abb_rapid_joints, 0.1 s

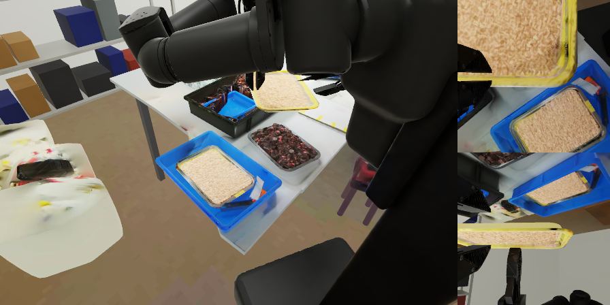R joints 7 -28 -6 -112 34 -69 45, 308 -49 280, 21 94 -27, 6 26 96, 45. L joints -67 49 -63 -112 -4 -45 -102, 350 147 282, -2 -6 -100, 21 98 -6, 12. Camera -314 452 657, 70 -23 -67, -32 -95 0
T_ROB_R: MoveAbsJ [7.1,-27.9,-5.6,-111.8,33.5,-68.8,44.7], vmax, fine, tool0;
T_ROB_R: g_MoveTo 44.6;
T_ROB_L: MoveAbsJ [-67.4,49.3,-62.9,-111.8,-4.2,-45.0,-101.7], vmax, fine, tool0;
T_ROB_L: g_MoveTo 12.1;

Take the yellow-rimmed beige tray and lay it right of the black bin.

T_ROB_R: MoveAbsJ [6.8,-27.5,-5.2,-111.7,34.0,-68.5,44.7], vmax, fine, tool0;
T_ROB_R: g_MoveTo 44.0;
T_ROB_L: MoveAbsJ [-67.5,49.4,-62.8,-112.0,-4.1,-44.7,-101.6], vmax, fine, tool0;
T_ROB_L: g_MoveTo 0.0;
